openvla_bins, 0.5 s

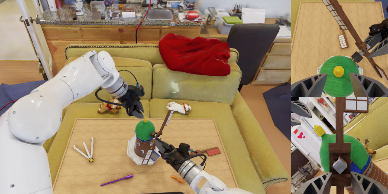R 53 206 872, -64 -52 56, 57 16 80, 26. L -18 73 851, 52 62 59, 1 68 -73, 29. Camera 979, 2 -74 -68

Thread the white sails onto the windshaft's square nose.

124 126 132 128 128 128 0 128 128 128 128 128 128 86
